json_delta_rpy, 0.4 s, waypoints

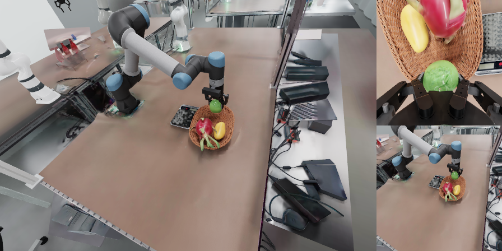R 681 66 122, 0 0 -100, -99 12 0, 63. Camera 874 -604 747, -35 57 -75, 91 39 -13

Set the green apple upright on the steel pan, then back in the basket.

{"arm": {"position": {"x": -0.8, "y": -0.4, "z": -31.2}, "rotation": {"roll": 0.0, "pitch": 0.1, "yaw": 0.0}, "grip": 0.27}}
